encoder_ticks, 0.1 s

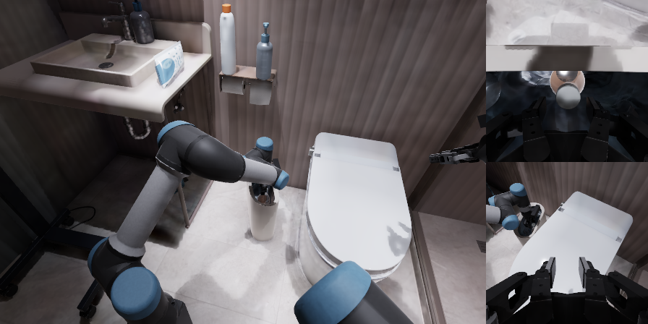R joints -224 -119 102 -83 -48 -75, 425 -347 798, 56 39 -73, 57 -82 0, 30. L joints -206 -40 83 -132 -90 43, 698 157 237, 0 0 -100, -93 -36 0, 50. Camera -196 -1 1234, 71 21 -67, 28 -96 0
-503,698,3204,1105,1504,1190,30,-295,1589,2992,541,1022,2532,50

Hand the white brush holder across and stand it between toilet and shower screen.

-503,698,3204,1105,1504,1190,30,-295,1581,2991,550,1021,2533,50
